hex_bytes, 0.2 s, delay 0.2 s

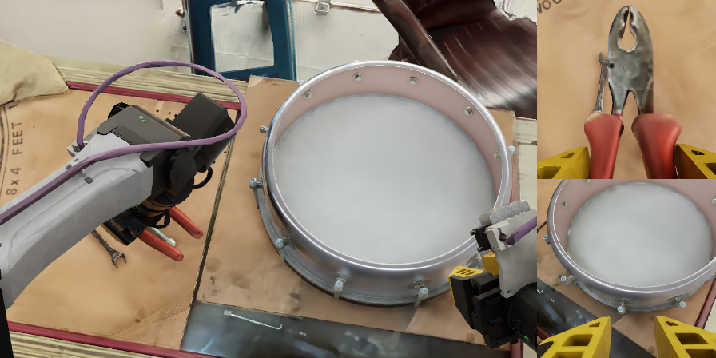R 208 662 252, -29 66 69, 92 0 39, 28. L -198 754 385, -42 86 29, 60 2 80, 52. Camera 888, -2 87 49, 100 3 0

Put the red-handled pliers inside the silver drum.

800800800800800800B607169FD7496517FBA2A913
